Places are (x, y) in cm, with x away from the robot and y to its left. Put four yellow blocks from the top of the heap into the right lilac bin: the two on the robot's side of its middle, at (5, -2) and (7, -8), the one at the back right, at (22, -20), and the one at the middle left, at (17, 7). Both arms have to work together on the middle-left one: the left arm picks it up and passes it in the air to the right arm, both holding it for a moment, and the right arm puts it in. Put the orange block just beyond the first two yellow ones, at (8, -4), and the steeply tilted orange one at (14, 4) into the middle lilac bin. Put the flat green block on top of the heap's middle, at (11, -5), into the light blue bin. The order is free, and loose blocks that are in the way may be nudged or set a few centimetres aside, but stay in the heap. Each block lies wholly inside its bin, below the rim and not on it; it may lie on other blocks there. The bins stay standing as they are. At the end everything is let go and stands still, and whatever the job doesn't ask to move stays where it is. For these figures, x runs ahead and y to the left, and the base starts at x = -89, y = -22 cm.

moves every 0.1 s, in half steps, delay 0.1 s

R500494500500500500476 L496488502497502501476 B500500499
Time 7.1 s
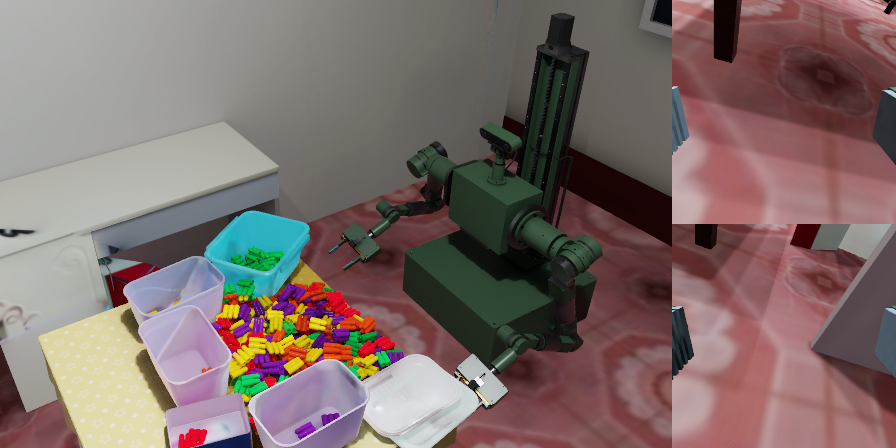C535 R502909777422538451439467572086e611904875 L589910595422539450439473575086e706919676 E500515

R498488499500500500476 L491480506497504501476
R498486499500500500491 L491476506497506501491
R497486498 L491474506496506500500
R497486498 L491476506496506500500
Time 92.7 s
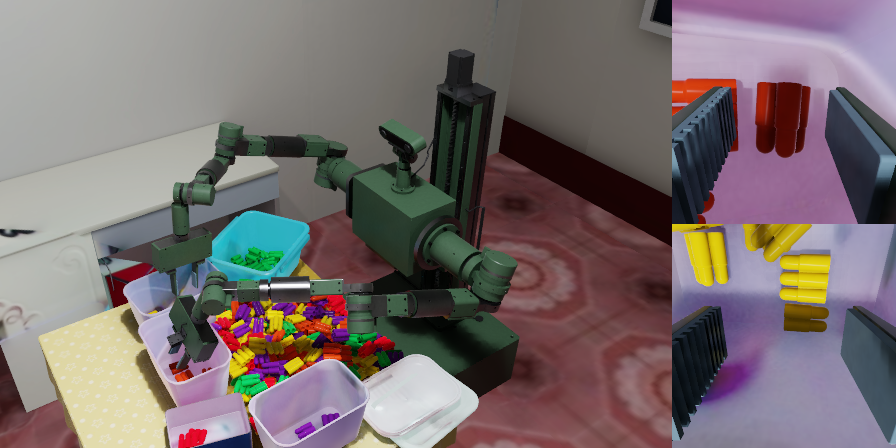C535 R398801604495599488576511564054e420743693 L400819555456590502447472580042e515756547 E500515

R508476496495502507500
R509472494494502508500
R509474494494502508500
R508474496495500507500
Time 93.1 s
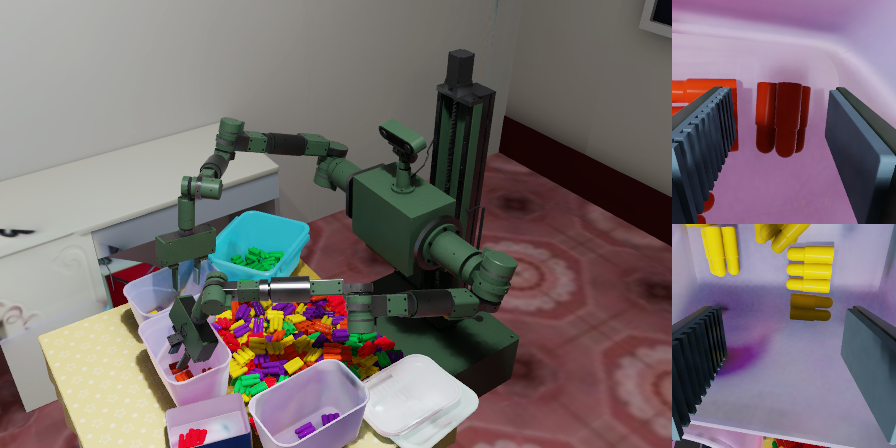C535 R400796603489598485576518562054e420740695 L400819555456590502447472580042e515756547 E500515

R508474496494500508500
R508474496494502508500
R515480496498504503500 L502494497e503504492
R522484493501506498500 L505488496e504500491
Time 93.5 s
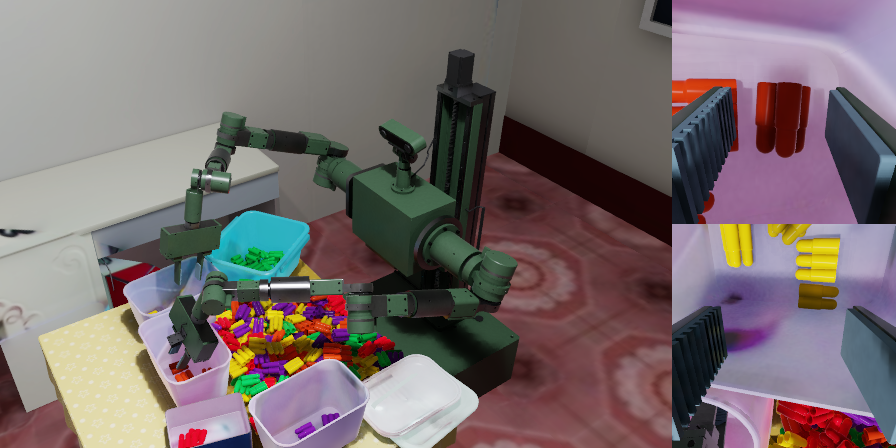C535 R402791602484597482577524560054e421737696 L401818555457590502447473580042e515756547 E500515

R524486492502508497500 L505486496
R526488491502508497500 L505484496
R524486492501508498500 L507486497500498500500
R513492495 L504490498
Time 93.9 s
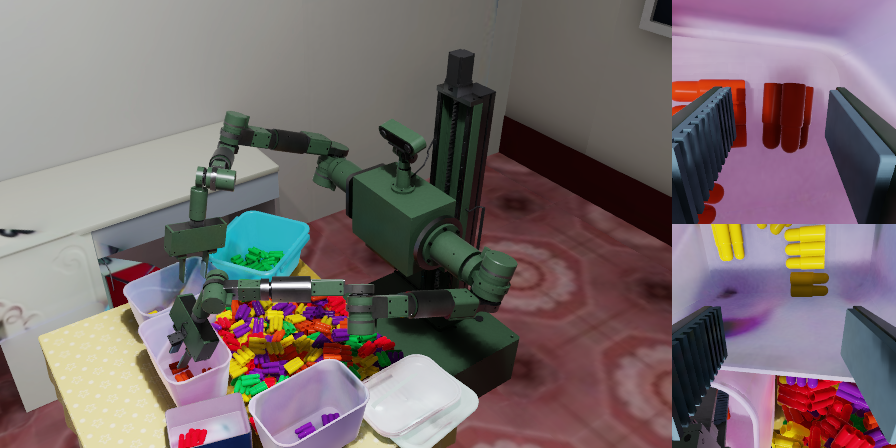C535 R407788601485598484581521555054e423735693 L402816554457590502446472579042e516755545 E500515

R513496495501502498500 L505486496
R521498495499504497500 L509478494498498499500
R523498494499506497500 L510474492
R523498494 L509474494498498499500
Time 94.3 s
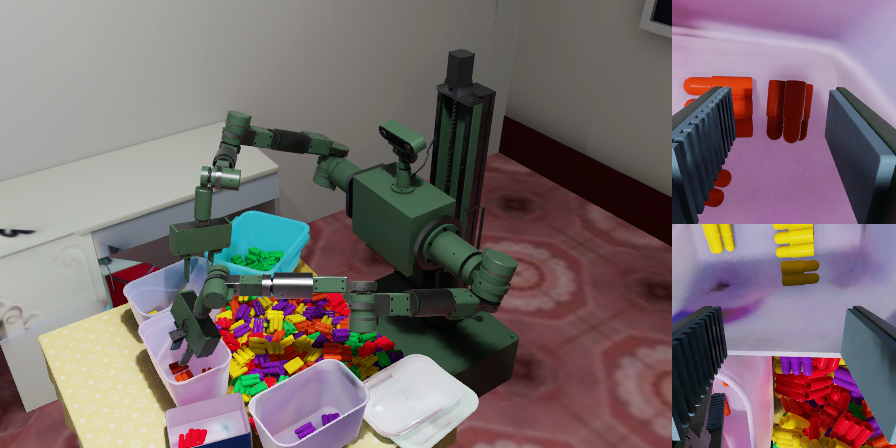C535 R410788600486598485583520552054e425734692 L403812553457590501445473579042e517753545 E500515

R524498492501504498500 L510474492
R518498495 L508480496
R517500497501504498500 L509480494498498499500
R517500497501506498500 L512478493
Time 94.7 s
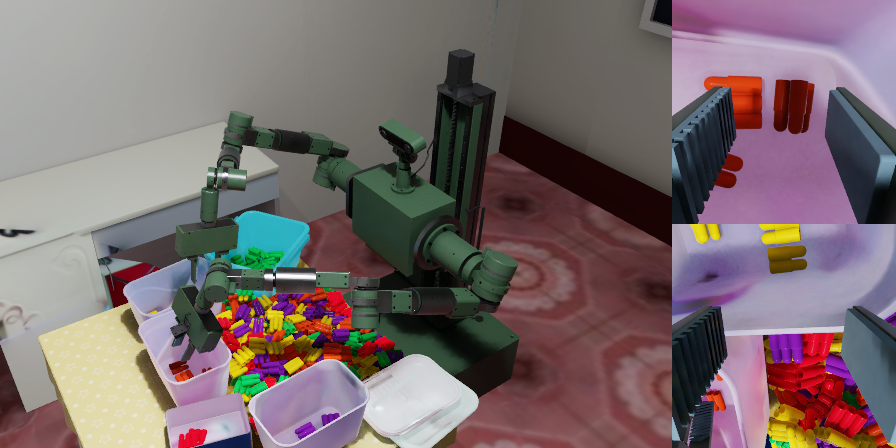C535 R415788599487598486585519550054e427734690 L405808552458591500444474579042e519749544 E500515

R519500494501504498500 L512476493498498499500
R518500495501504498500 L512474493
R518500495499506497500 L512474493498496499500
R518502495 L512476493
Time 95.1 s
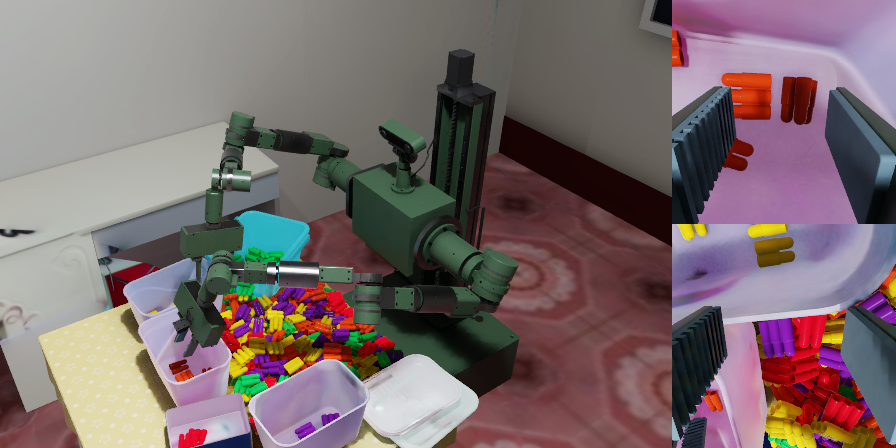C535 R418788598488598487587517546054e428733688 L408802551459591498442475578042e520746544 E500515

R518502495501504498500 L512474493
R512500496e512490493 L506482495
R512500496501504498500 L509484497498498499500
R515502496 L518482495
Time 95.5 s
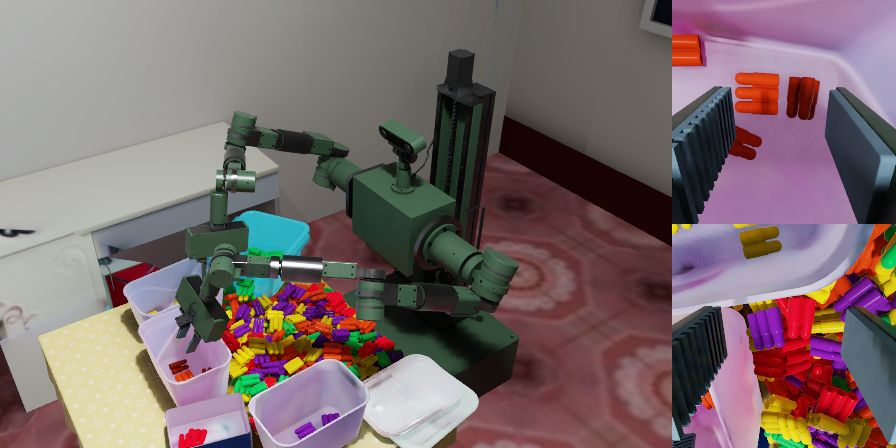C535 R422788597489599488589515544054e430733687 L410798549459591497441477577042e522742543 E500515

R521502495501504498500 L521478495498498499500
R518502495 L519478494
R518504495501504498500 L518480495498496499500
R518502495499506497500 L519480494
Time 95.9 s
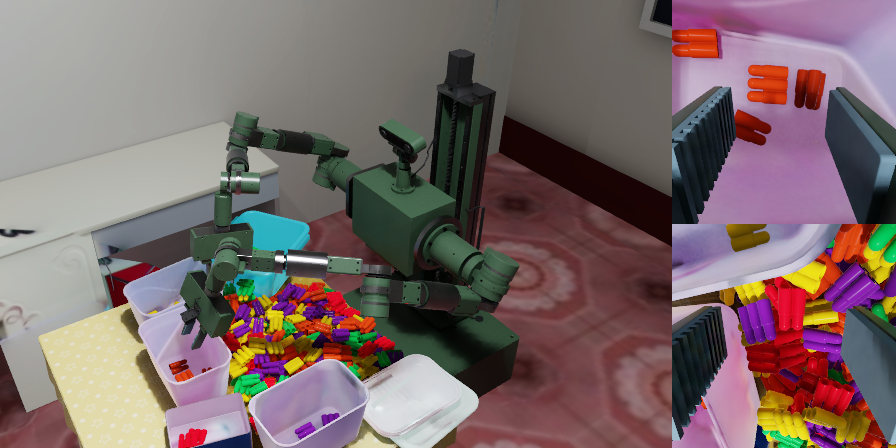C535 R426789596490599489590514541054e431732685 L414794548460592495439478576042e525739541 E500515

R518502495 L516480494
R521504495501504498500 L518486495499492497500
R524506492501506498500 L519490496502486494500
R526506494501506498500 L518488498502486494500
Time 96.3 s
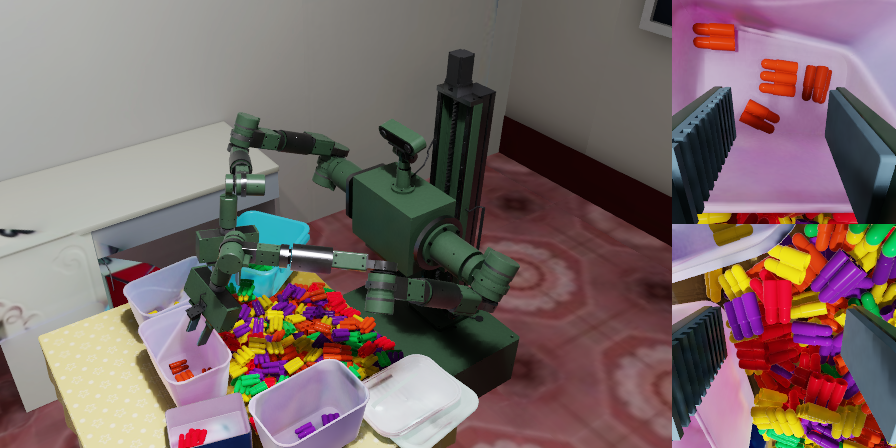C535 R430790595491599490592513537054e432732684 L419791548463593493435479573042e527735541 E500515

R526506494501506498500 L518490498502486494500
R523504494501506498500 L516490498502488494500
R523506494501504498508 L516492498501488496500
R526506494501504498508 L520494499502486494500
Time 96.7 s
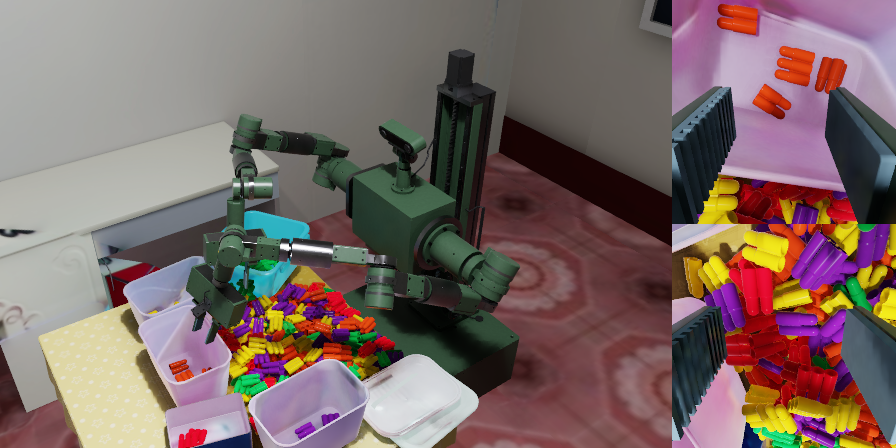C535 R435791594491599491594511533060e434732682 L422789547467594491426481565042e527733543 E500515

R527506492499506497500 L521492497502486494500
R524508492499506497500 L520496499502486494500
R522508493 L517494500502488494500
R523506494501504498500 L519496501501488496500
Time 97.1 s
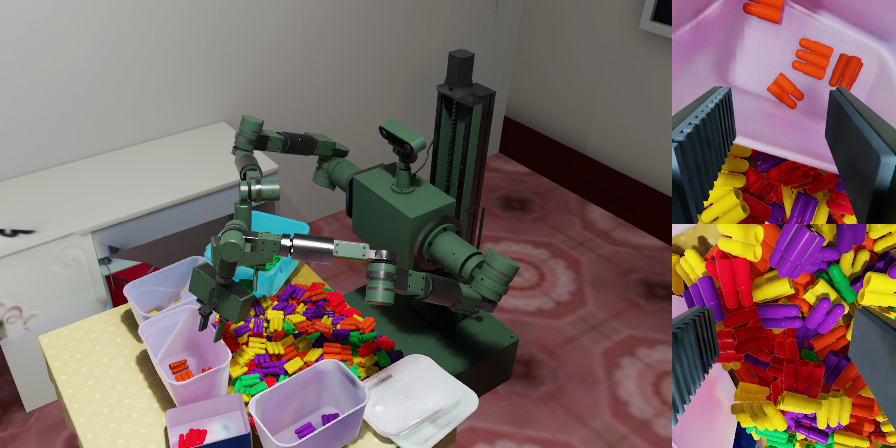C535 R440793593492599491595510530062e436733680 L427788547474596489419485557042e527732544 E500515

R526508494501506498500 L522498500502486494500
R526508494501504498500 L523496499502486494500
R526508494501504498500 L523498499502486494500
R523508494501504498500 L520498499502488494500
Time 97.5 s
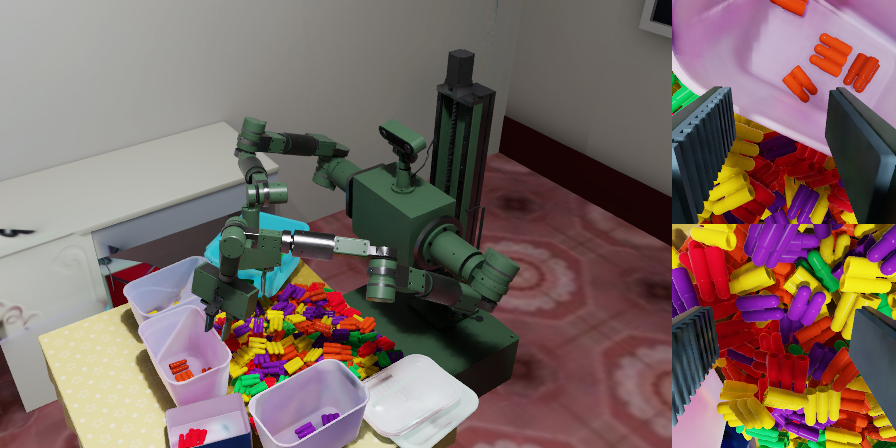C535 R446794591493599492596509526062e438733678 L431787547479597487413487547042e528730545 E500515

R523508494501504498500 L519500501502488494500
R524508492501506498500 L522500500502486494500
R524508492 L522500500502486494500
R526508494499504497500 L522500500502486494500
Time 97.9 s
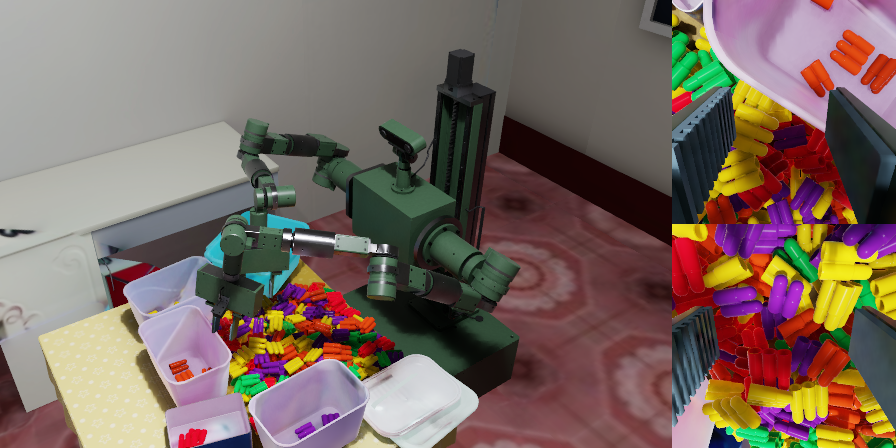C535 R451796590494600493597508523062e440733675 L436787547485598487408491538042e528729546 E500515

R523508494 L522500500501488496500
R523508494501504498500 L520500499501488496500
R523510494 L520502499502486494500
R526510494501504498500 L522504500503486492500
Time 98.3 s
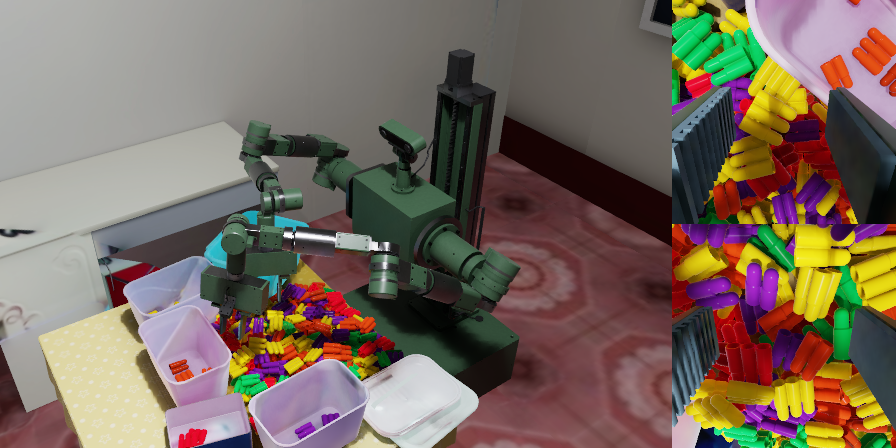C535 R456798589495600494598506520062e442734673 L441788547491599487404495528042e529728546 E500515

R526510494 L522504500502486494500
R523510494501504498500 L520504499501486496500
R522508493 L520502499502486494520
R524510492501504498500 L523504499503486492520
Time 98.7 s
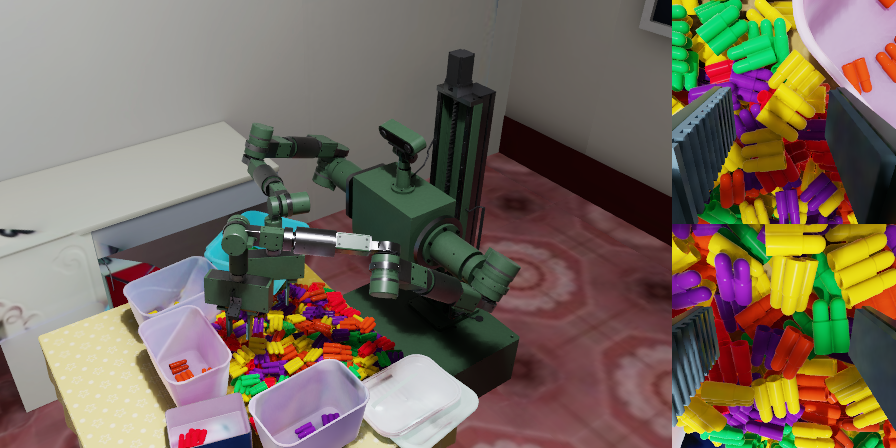C535 R461800587496600494598505517062e444735671 L445789547497599487401499517057e529728545 E500515

R526510494499506497500 L524506500503486492505
R525510495 L526506498502484494500
R515508496501502498500 L518504498501488496500
R512506496 L517506500502488494500
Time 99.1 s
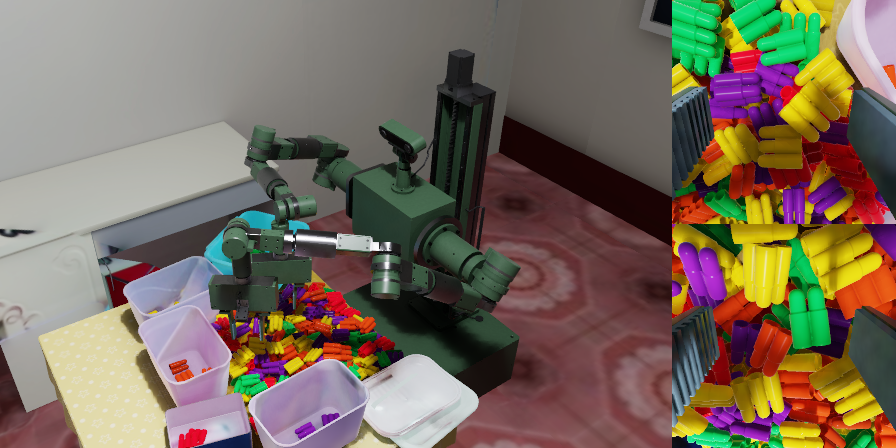C535 R466802586498600494599503514062e446735669 L450790547503599489400504507062e530728545 E500515

R515506496501504498500 L523508499502484494500
R517506497 L526510498502484494500
R517506497500502500500 L526510498503484492500
R508504498e497512493 L524510497503484492500
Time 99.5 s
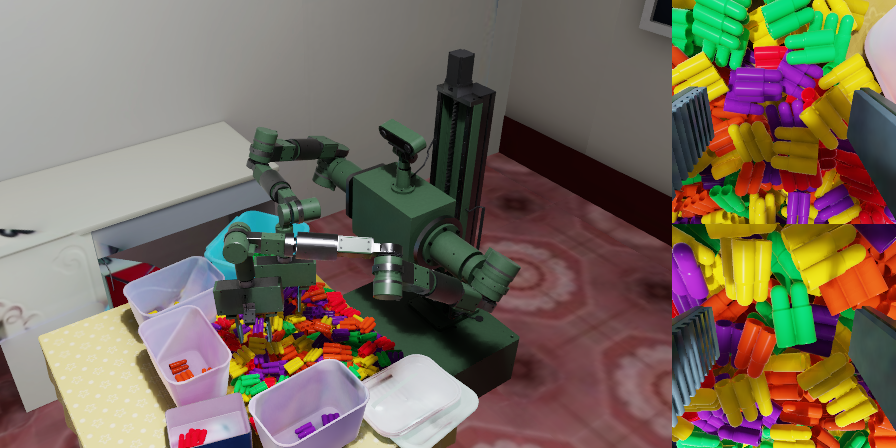C535 R469803585498600495599503511062e447736668 L455792546509599491401509494062e530728543 E500515

Re495514497 L524510497501484491500
L527512496501484491500
L526512498503482492500
L514506497502490497500
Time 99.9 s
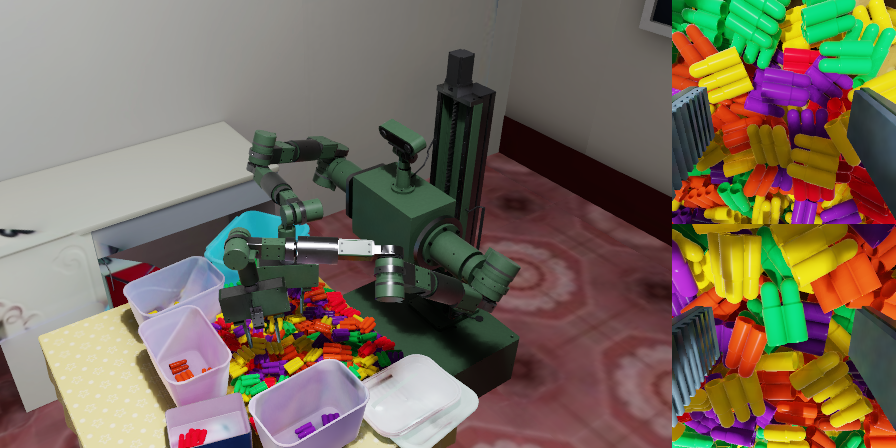C535 R470804585498600495599502511062e447738667 L460794546516599494403515481062e531728542 E500515

L514508497502492497500
L521512497502486494500
L522514496502484494500
L519512496502486494500
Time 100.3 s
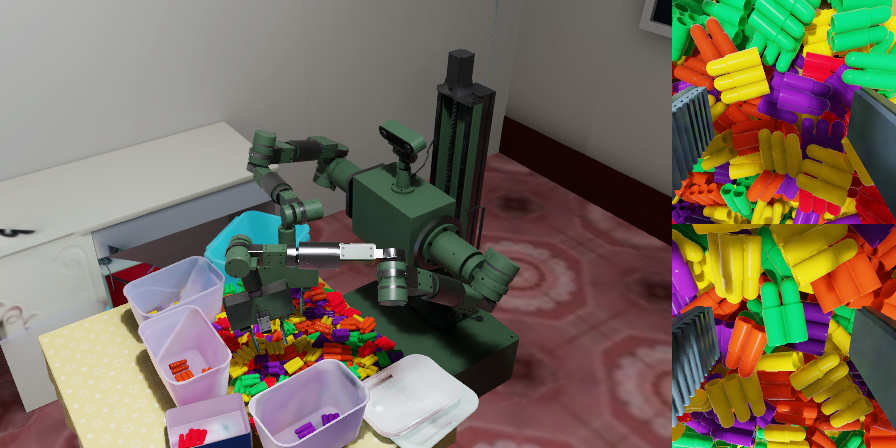C535 R470804585498600495599502511062e447738667 L464796545520598497406518472062e532729540 E500515

L517508497502490494500
L516508498501490496500
L514510497501490496500
L512510496502492497500
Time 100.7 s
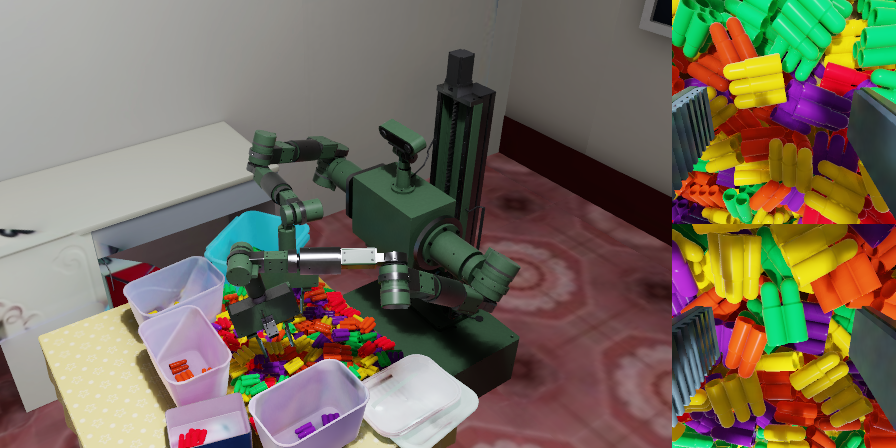C535 R470804585498600495599502511062e447738667 L468798545524597499409522465062e533729538 E500515

L511508498502492497500
Re495510497 L511506498501492496500
Re495512497 L510508500499494497500
L510506500501494498500
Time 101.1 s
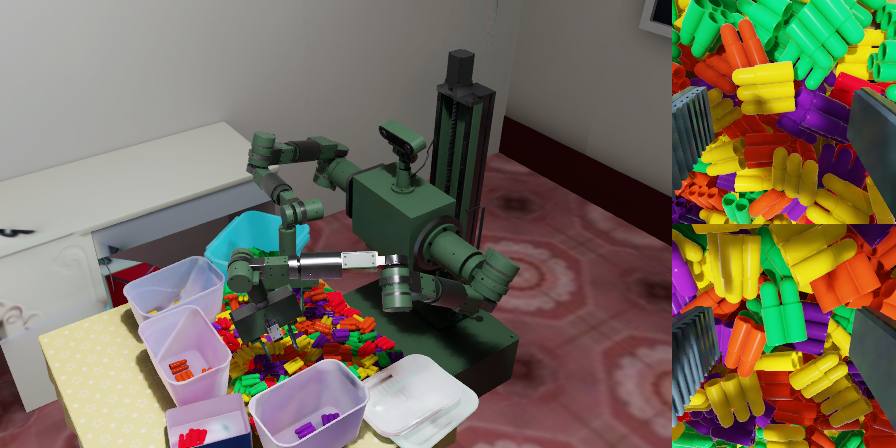C535 R470804585498600495599502511062e447739667 L470800544527596501412525460062e533730536 E500515

L508504498501494498500
L507504497501494498500
L503504499
L504504501499498497500
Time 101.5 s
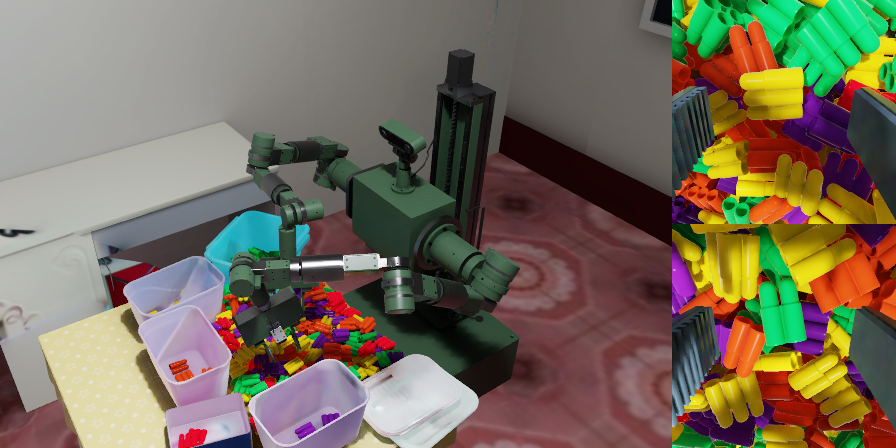C535 R470804585498600495599502511062e447739667 L471801544527596503414526457062e534730535 E500515

L507504500499496497500
L507506497501494498500
L507506497501494498500
L508506498501494498500
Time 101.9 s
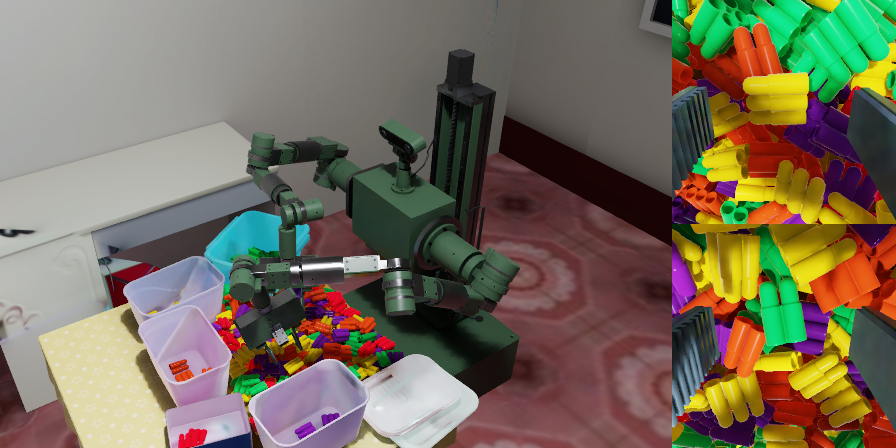C535 R470804585498600495599502511062e447739667 L473802544529596504416528454062e534731534 E500515

L507504500502496497500
L507504497501496496500
L506506499
hold
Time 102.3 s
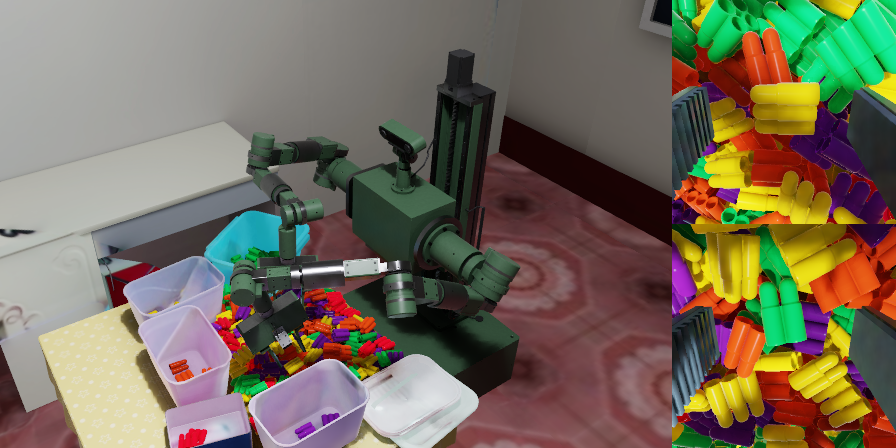C535 R470804585498600495599502511062e447739667 L475803543531595506418530452062e535731533 E500515

hold
hold
hold
R498510499501502498480 L504510501502498501490
R498522499499504497480 L507520500502496501490
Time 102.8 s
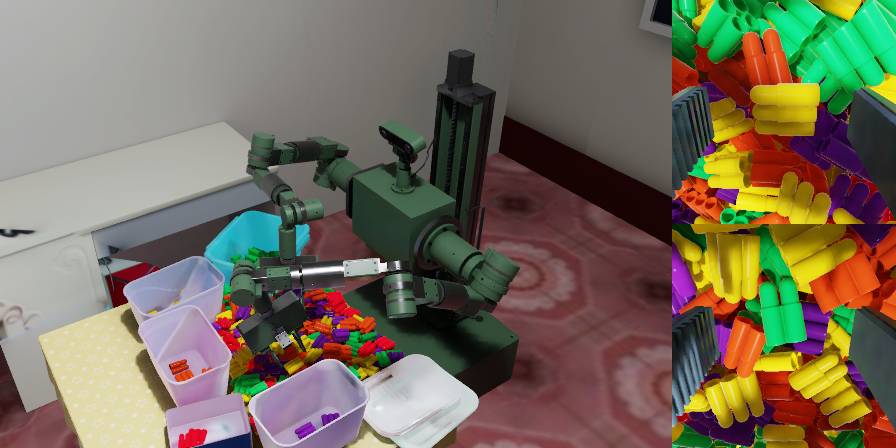C535 R470804585499600495599502511049e446740667 L475804543531595506418530451056e535732533 E500515

R500522500498502499493 L506516499
R497522501 L506516499
R498524499501502498500 L507520500
R498518499 L506516499
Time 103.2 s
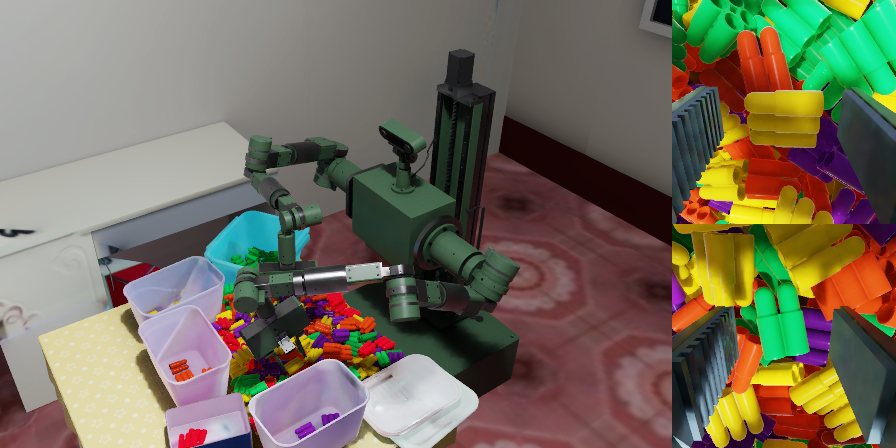C535 R470809585500600495600501509043e444742667 L476808543531595507419530450053e536732531 E500515

R500518500 L506514499
R500522500 L507518500
R500522500 L506518502
R500518500 L504516501
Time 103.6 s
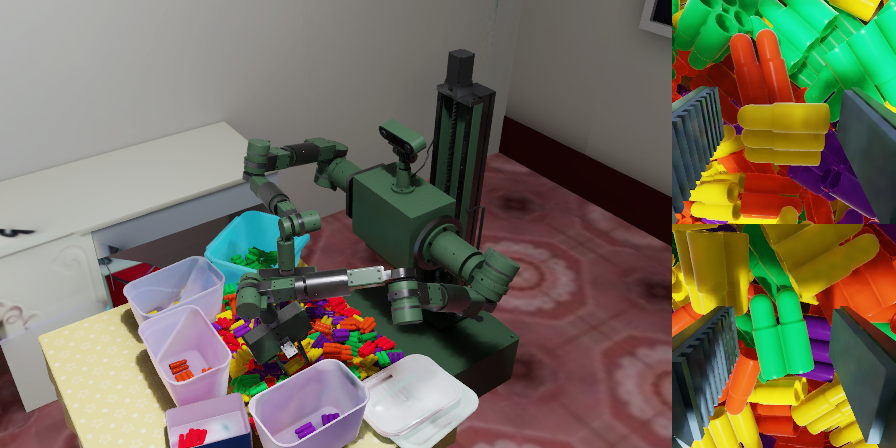C535 R470813585500600495600500509043e443744666 L477812544531595507419530450053e537733529 E500515

R498514499 L504514501
R500512500 L504510501
R500510500 L503506499
R500506500 L500506500
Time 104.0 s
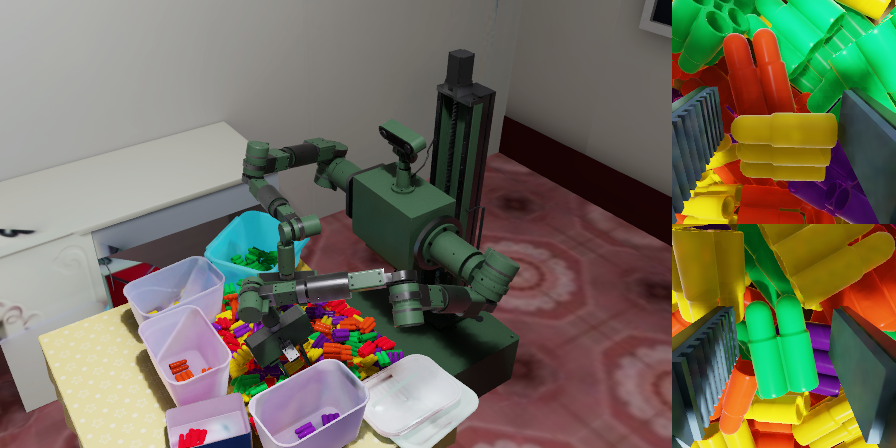C535 R470816585500600495600500509043e443746666 L478814544531595507419530450053e537734528 E500515

hold
Re497510498
R500500500500500500475e498510496 L500498500501498498476
R500502500500500500475 L500498500501498498476
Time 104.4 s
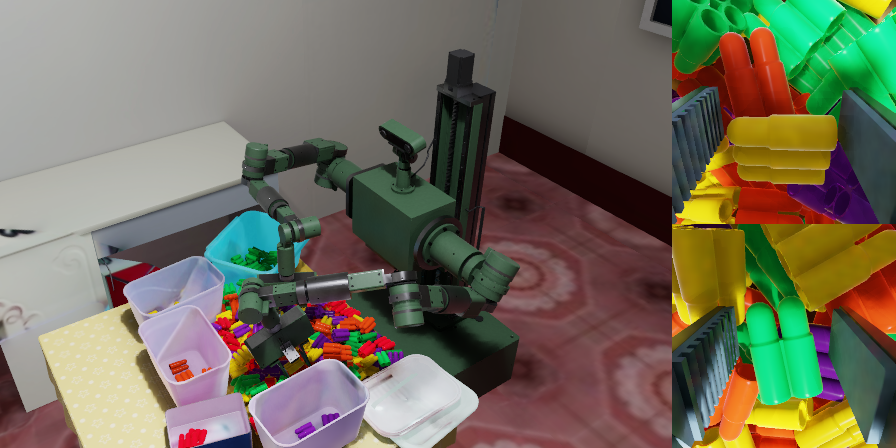C535 R470817585500600495600501509030e442747666 L478815544531595507419530450042e537734528 E500515

R500500500500500500488 L502500501500500500488
R500500500500500500489 L500500500500500500488
R500500500500500500489 L500498500500500500488
R500488500 L497488501
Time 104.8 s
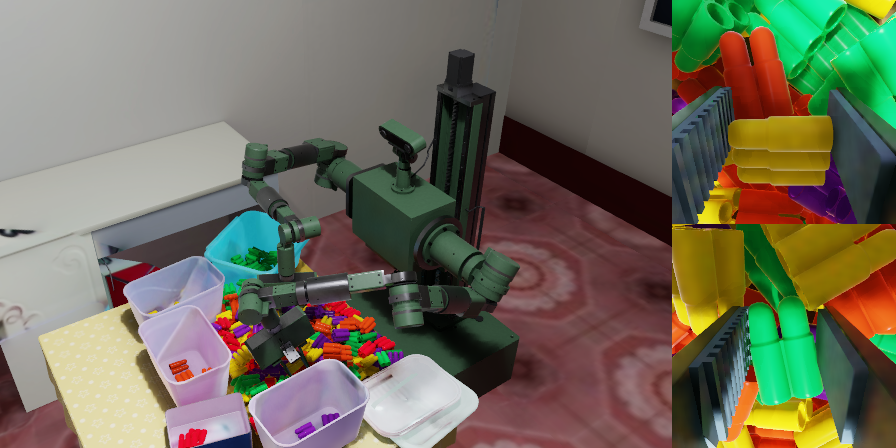C535 R470817585500600495600501509030e442747666 L478815544531595508419530450042e537734528 E500515

R500476500 L492478497
R500482500 L494484498
R500482500 L496482499
R500476500 L494474498
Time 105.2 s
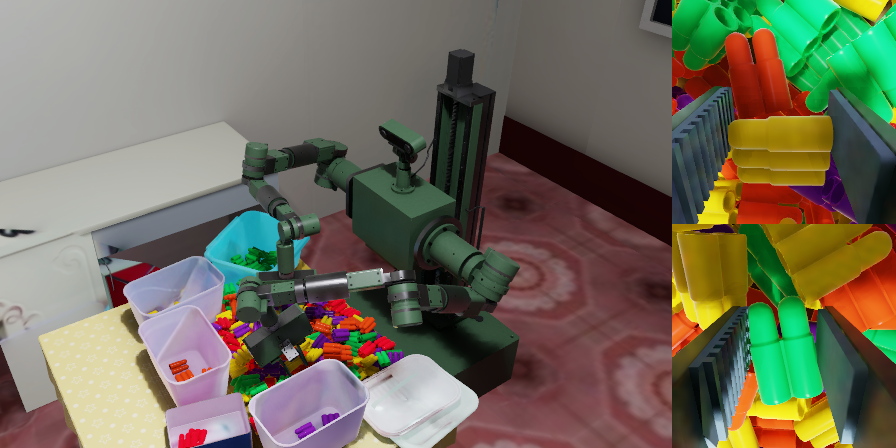C535 R470814585500600496600500508030e443746666 L477812543532595508419531450042e537734529 E500515

R500474500 L493472500
R502478501 L496478499
R500478500 L497478501
R500474500 L497474501
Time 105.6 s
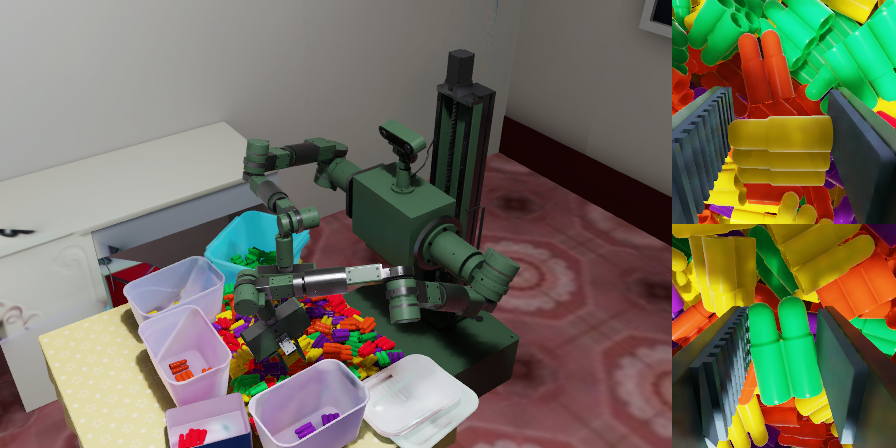C535 R469809585500600495600500508030e444743666 L476807543532595508419531450042e536732531 E500515

R502472501 L497472501
R500472500 L498472499
R500482500 L500482500
R500496500 L500494500
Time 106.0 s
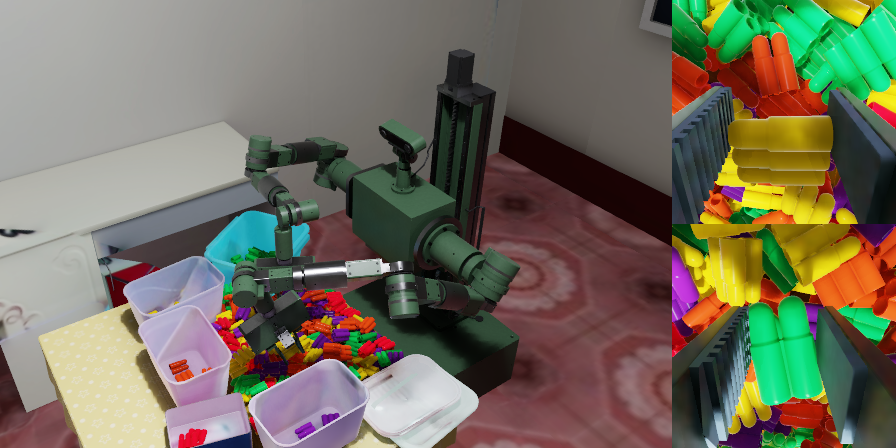C535 R469803585500600495600500508030e445741667 L476801543531595508419531450042e536731532 E500515

hold
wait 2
R498494511500496500490 L493496510502498504490
R494488520500490500490 L485494519505498511490
R491486523500488500490 L482492519507498512490
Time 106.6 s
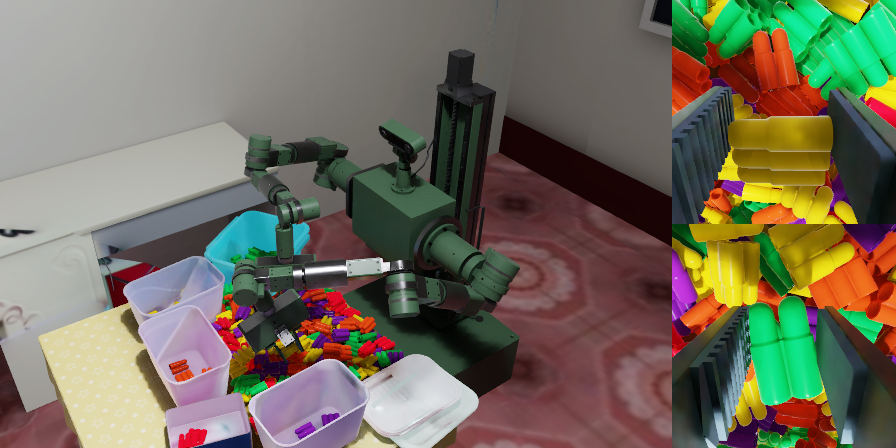C535 R469803587501600496599500512030e444740668 L474801545528596509419529449042e536730532 E500515

R491486523500490500490 L485492519505498511490
R491486523500492500490 L484494520505498511490
R490486522502492501490 L483492522507498512490
R491486520502492501490 L483492522505498513490
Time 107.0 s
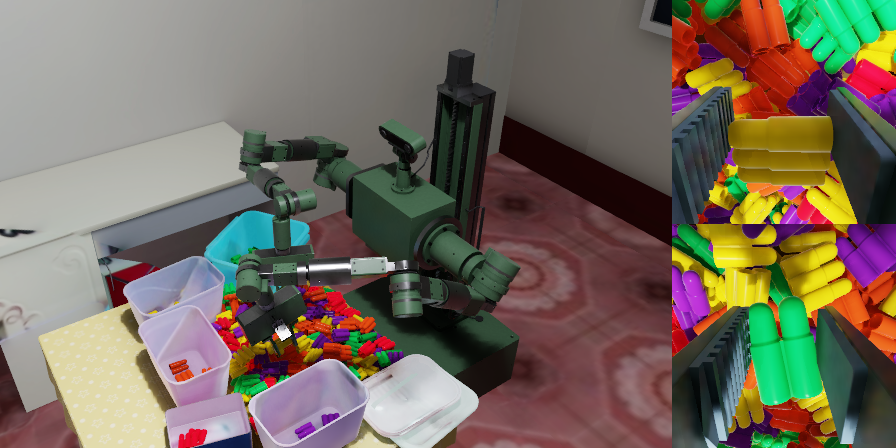C535 R467800592500600496598500519030e440739672 L470799549520597514417524449042e539729531 E500515

R495488518500494500490 L486494517505498511490
R492490519500492500490 L486494517505498511490
R491488520500490500490 L483492518505498511490
R491488523500492500490 L482490519507498512490
